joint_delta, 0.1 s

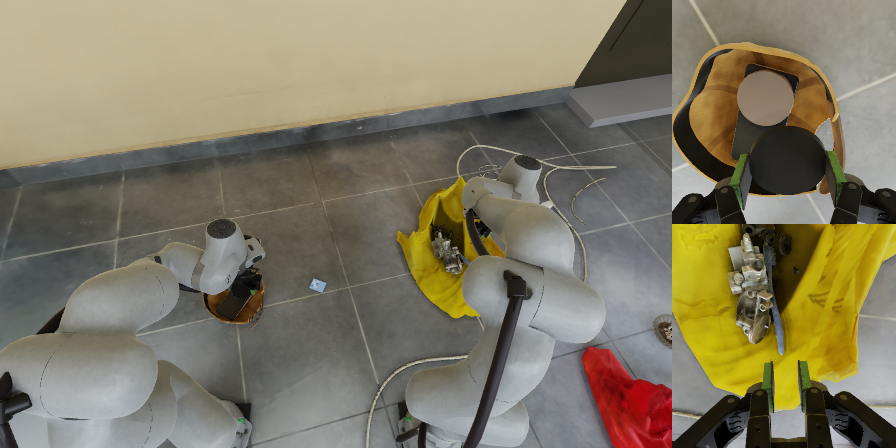R joints -16 10 -6 -117 0 126 -43, 538 -520 200, 0 0 -100, 38 -93 0, 25. L joints -36 -18 31 -159 17 141 -9, 374 264 133, 0 3 -100, -18 -98 -3, 68. Camera -128 4 1224, 57 -3 -82, -1 -100 3

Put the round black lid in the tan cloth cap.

R500500500500500500500501 L546446522457524498574460
